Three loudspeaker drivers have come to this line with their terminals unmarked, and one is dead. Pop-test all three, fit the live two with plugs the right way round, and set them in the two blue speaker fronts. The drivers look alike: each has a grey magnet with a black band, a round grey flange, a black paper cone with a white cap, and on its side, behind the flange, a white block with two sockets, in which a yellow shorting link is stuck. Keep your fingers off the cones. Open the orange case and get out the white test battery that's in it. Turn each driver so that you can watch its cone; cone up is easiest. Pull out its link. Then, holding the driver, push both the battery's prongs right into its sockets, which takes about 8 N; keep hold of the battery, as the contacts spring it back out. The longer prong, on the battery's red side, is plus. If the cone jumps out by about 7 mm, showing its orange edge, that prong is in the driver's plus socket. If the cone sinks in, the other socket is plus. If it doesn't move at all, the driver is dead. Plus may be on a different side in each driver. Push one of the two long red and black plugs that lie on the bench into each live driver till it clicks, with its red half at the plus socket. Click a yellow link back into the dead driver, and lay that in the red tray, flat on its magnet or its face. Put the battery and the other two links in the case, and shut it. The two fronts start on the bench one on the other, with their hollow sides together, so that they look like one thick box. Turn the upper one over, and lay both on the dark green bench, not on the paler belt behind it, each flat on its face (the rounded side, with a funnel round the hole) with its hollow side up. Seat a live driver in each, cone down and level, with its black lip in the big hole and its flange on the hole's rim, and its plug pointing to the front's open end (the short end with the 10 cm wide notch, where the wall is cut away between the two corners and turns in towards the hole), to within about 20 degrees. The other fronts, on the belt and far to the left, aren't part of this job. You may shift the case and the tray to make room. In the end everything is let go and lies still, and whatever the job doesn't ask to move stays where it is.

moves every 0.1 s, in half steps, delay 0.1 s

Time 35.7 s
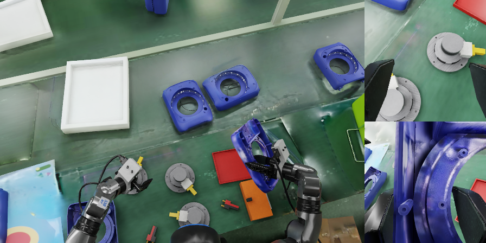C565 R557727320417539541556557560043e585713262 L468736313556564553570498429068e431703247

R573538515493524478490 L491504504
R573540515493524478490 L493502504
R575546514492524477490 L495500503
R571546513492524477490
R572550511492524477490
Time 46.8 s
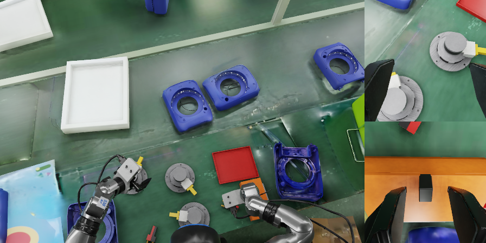C565 R562775296516599503477501597036e582714265 L467737313555564554571499430068e431703247

R504516499
R502510499
R503506497
R501502496500500500495
R501502496498500499495
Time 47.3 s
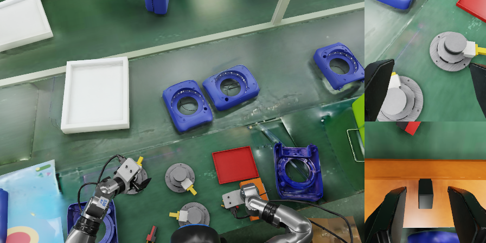C565 R562777296516599503477501597035e582715265 L467737313555564554571499430068e431703247

R501502498498500499495
R501502498500500500495
R500500500500500500495
R499500498500500500495
R499500498500500500495
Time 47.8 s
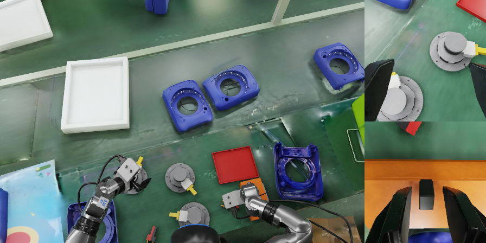C565 R562778296516599502477501597025e582715265 L467737313555564554571499430068e431703247

R500500500500500500495
R502500501500500500495
R502500501500500500495
R502500501500502500495
R502500501500502500495
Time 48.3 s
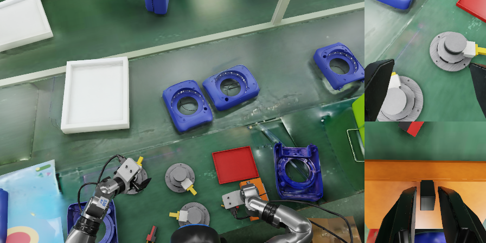C565 R562777296516599503477501597017e582715265 L467737313555564554571499430068e431703247

R500500500500500500495
R500500500500500500495
R500500500500500500495
R500500500500500500495
R500500500500500500495
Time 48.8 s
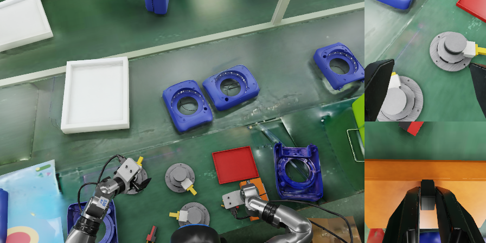C565 R562777296516599502477502597012e582715265 L467737313555564554571499430068e431703247

R500500500500500500495
R500500500500500500508
hold
hold
hold
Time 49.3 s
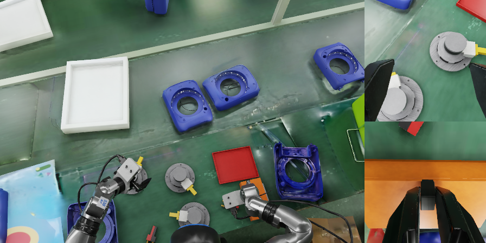C565 R562777296516599502477502597012e583714265 L467737313555564554571499430068e431703247

R506480502498500508500
R512458503496500515500
R517446507496500522500
R517448505496500524500
R525452509495500526500
R530456510493500525500
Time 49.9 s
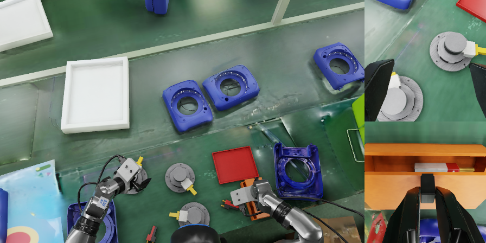C565 R568768297504600500477500597012e586706260 L467737313555564554571499430068e431703247

R527468509495498519500
R521478508498500514500
R515486506499500510500
R517488507500502508500
R517488507498502506500
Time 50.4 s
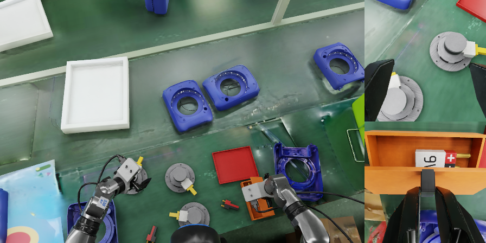C565 R572764298493600497476501597012e587702257 L467737313555564554571499430068e431703247

R519488507498502506500
R517488507
R513490506
R508492502
R505494503
